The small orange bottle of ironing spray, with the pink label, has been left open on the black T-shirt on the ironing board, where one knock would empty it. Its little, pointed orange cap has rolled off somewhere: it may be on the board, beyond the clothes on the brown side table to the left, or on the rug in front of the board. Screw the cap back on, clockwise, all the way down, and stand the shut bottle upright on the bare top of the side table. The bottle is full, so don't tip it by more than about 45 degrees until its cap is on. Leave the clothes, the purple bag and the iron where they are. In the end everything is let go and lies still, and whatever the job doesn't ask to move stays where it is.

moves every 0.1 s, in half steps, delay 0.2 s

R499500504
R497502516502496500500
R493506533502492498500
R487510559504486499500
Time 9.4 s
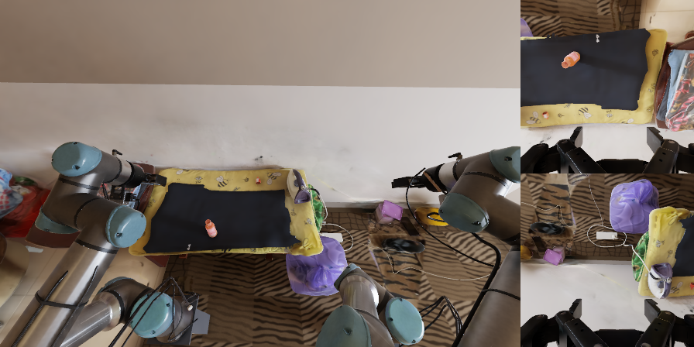C550 R634644355499588547400499498088 L406647358501589546400499503088

R476516585508482500500
R462522609511476498500
R443530633513470499500
R418540652515466499500
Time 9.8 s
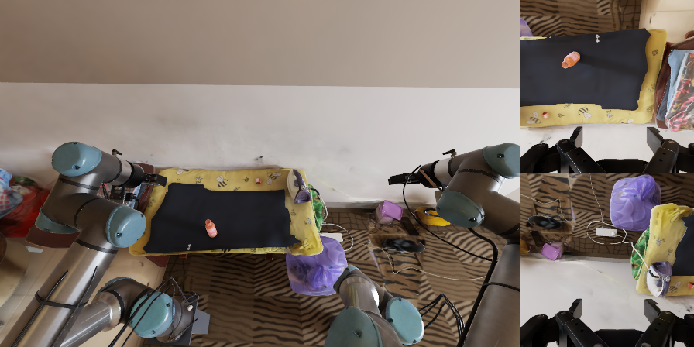C550 R632645362496587549400500493088 L406647358501589546400499503088

R390552667516460501500
R357564678518456502500
R320578680518452504500
R350564636514462503500
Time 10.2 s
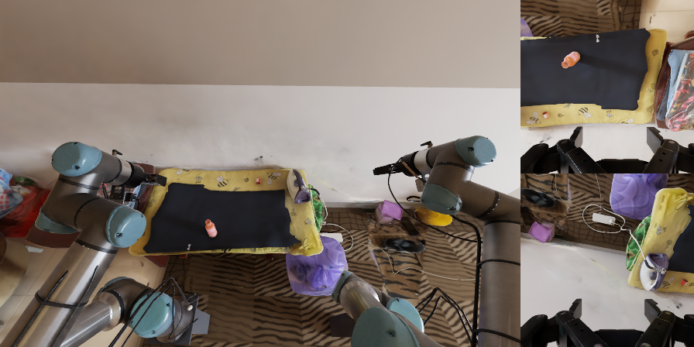C550 R622650381489584553402501478088 L406647358501589546400499503088

R319574629516460503500
R286586620517458506500
R323570591513466505500
R281586584515462507500
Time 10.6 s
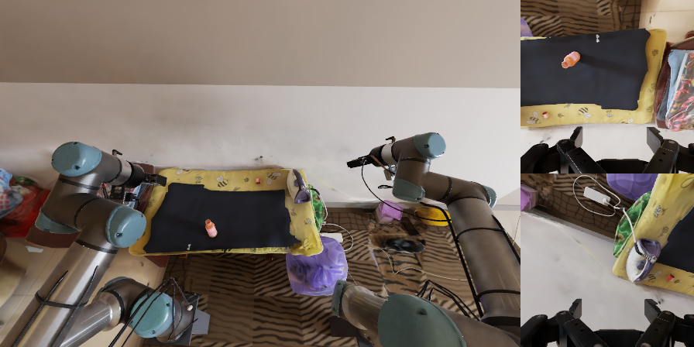C550 R602658399479580556408502461088 L406647358501589546400499503088

R242600567514456509500
R287582548513464507500
R246598531512460509500
R310574516509470506500
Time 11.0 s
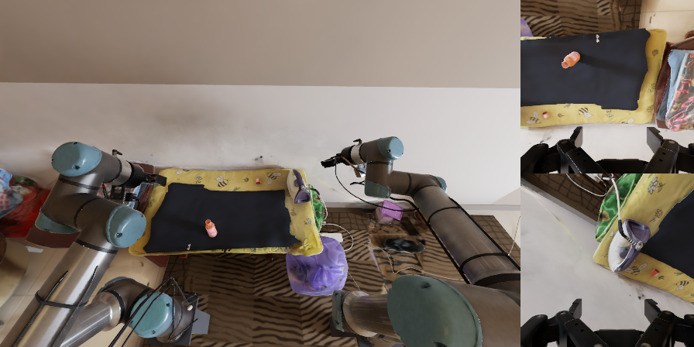C550 R575669409467576556415503447088 L406647358501589546400499503088

R265592497510464510500
R226610472512458513500
R271592469510464510500
R239608440510460512500
